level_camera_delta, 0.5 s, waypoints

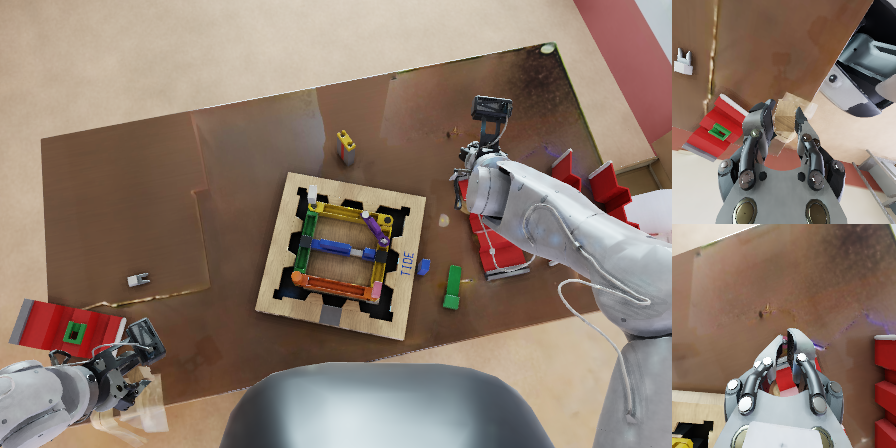R 295 936 442, 10 72 69, 99 0 -13, 6. L -351 916 -13, 21 97 15, 58 0 -82, 25. Camera 1005, 0 96 28, 100 0 0

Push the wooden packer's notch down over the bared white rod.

R462486369501448500494 L624458575500530500475
